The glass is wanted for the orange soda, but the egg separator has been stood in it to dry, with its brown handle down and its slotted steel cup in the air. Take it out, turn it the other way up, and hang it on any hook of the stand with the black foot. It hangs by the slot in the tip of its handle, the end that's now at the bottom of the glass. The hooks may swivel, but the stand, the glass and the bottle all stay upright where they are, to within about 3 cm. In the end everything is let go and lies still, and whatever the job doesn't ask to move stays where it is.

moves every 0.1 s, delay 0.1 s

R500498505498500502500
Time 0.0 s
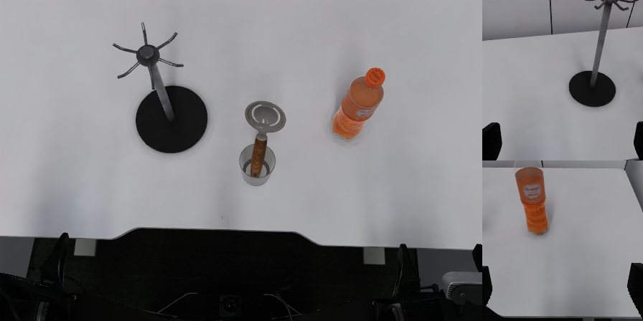C573 R570677271501550587600500499100 L427670277520544587598498479100

R501497509496501504500
R500494523492502505487
R499490535490502505487
R499489531493502503494
R497492534493501501487
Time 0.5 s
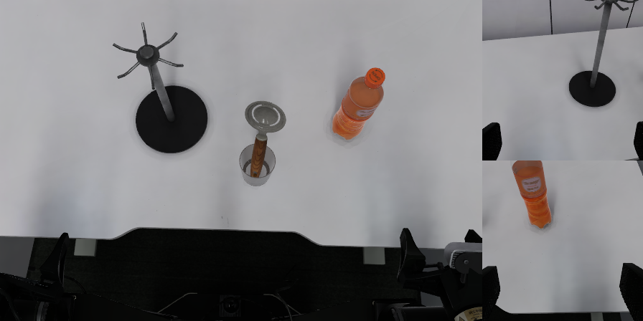C573 R570677278498561579600507497088 L427670277520544587598498479100

R494496537491500499488
R491498542489499499494
R486500543491500500489
R484503542493502500490
R484505541494502500495
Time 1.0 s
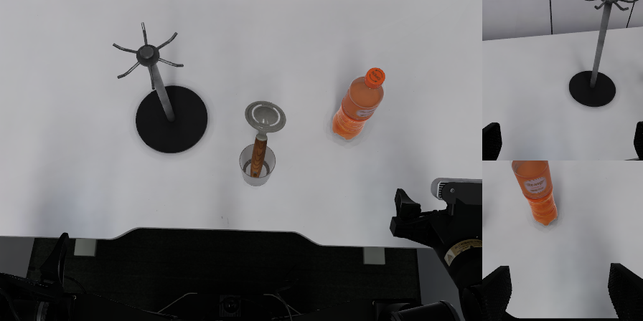C573 R566678293498574568600507496066 L427670277520544587598498479100

R477506537495500500492
R471507534496500501493
R468507532497500502500
R466508528
R464509525499499501500
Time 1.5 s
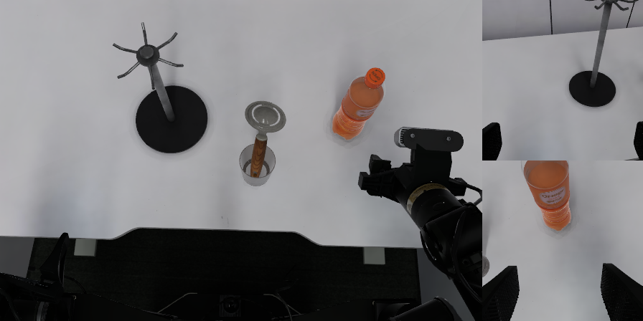C573 R556683306497580560600507495060 L427670277520544587598498479100

R462510523
R460511519500499501500
R459512516500498502500
R458511514501498502500
R457512511501497502500
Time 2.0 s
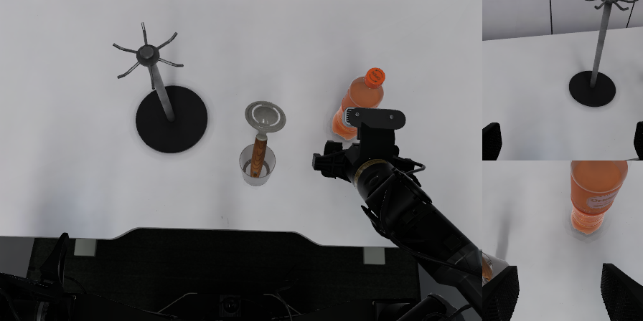C573 R540690313496582557600508496060 L427670277520544587598498479100

R457513508501497502500
R458514506501497502500
R470508504
R474507503502498501500
R475507501502498501500
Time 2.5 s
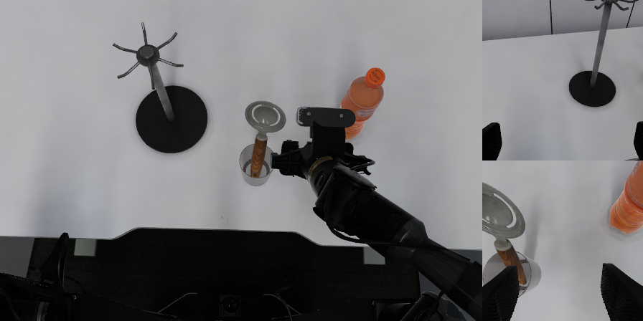C573 R527696315493582557600509499060 L427670277520544587598498479100

R475508501501497501500
R477506501501497501500
R481504501
R485503501
R487502501
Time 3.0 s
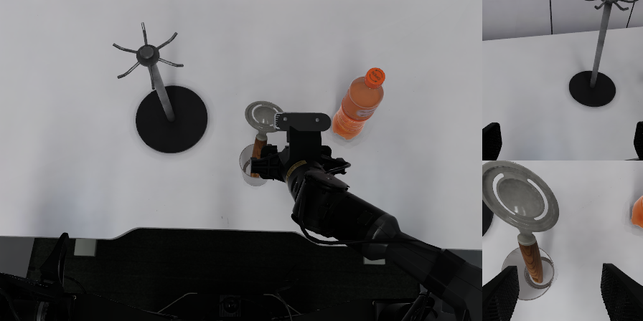C573 R519699315491582556600510501060 L427670277520544587598498479100

R488502502
R488502501501498501500
R488502501
R488502501
R491501501
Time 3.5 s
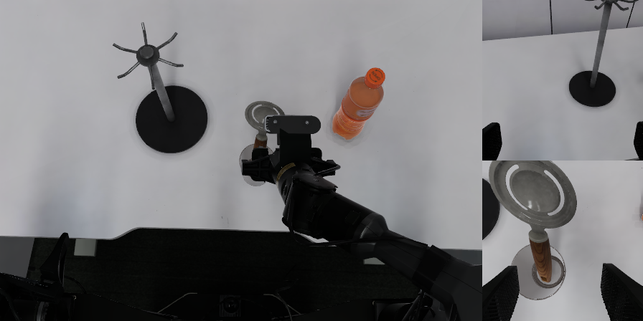C573 R516701314491582556599510502060 L427670277520544587598498479100

R494499502
R495498502
R496498502
R496498502
R496499502
R497499502
R498499501
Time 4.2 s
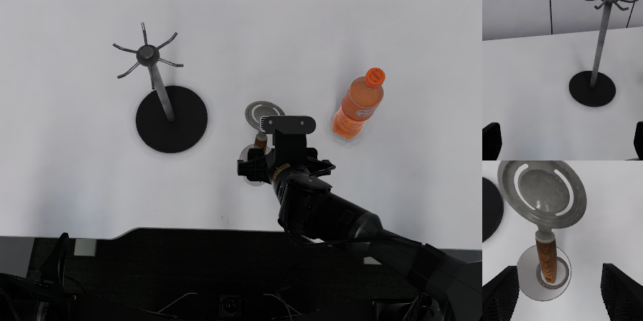C573 R514701314490582557599510502060 L427670277520544587598498479100

hold
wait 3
R497505503
R494510505501499501500
R489518511502500502500
R487524515502500503500
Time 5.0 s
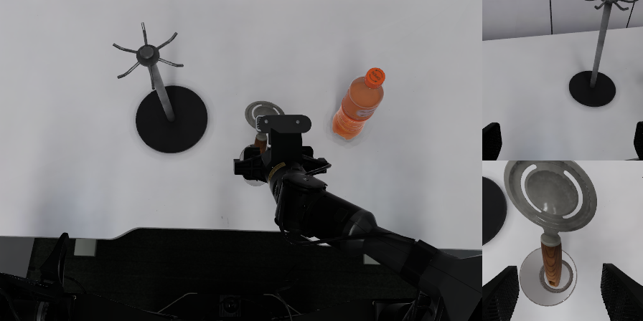C573 R512703316488581558599511504060 L427670277520544587598498479100

R490528517
R494527517
R499523516
R500519515
R501512512
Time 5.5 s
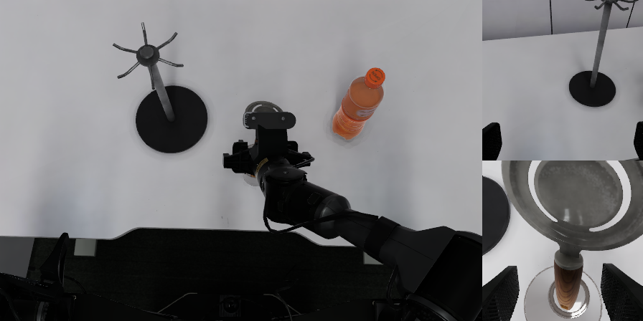C573 R508714322487580558599513505060 L427670277520544587598498479100

R501508509
R502503506
R503501504
R503500503501502500460
R504500503500502500460
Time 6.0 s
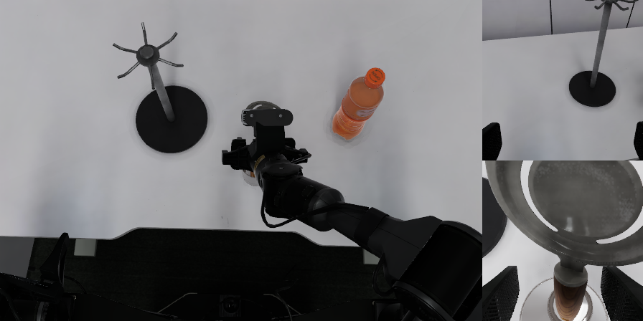C573 R507716324487580558599513505052 L427670277520544587598498479100

R504500502500502500460
R504500502500501499475
R503500502500501500479
R503500501500501500479
R502500501500501500479
